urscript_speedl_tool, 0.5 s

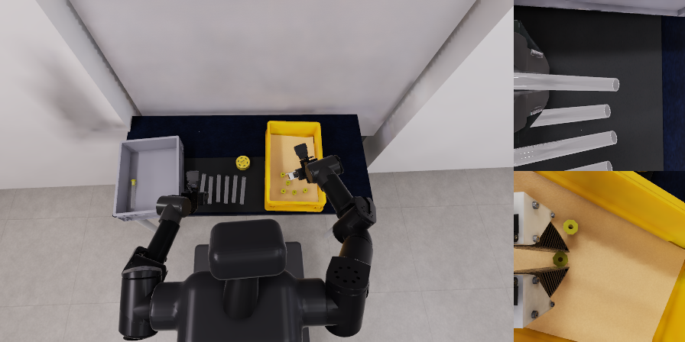R 202 1349 564, -14 93 35, 93 0 37, 23. L -265 1370 466, 1 87 50, 100 0 -3, 19. Camera 1385, 1 92 39, 100 -1 0

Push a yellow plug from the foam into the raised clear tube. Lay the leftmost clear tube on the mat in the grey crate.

speedl(in_tool([0.020, -0.025, -0.084, 0.03, 0.05, 0.02]), a=5) # right
rq_move(224) # right
speedl(in_tool([0.037, 0.018, -0.060, 0.00, -0.03, -0.13]), a=5) # left
rq_move(236) # left
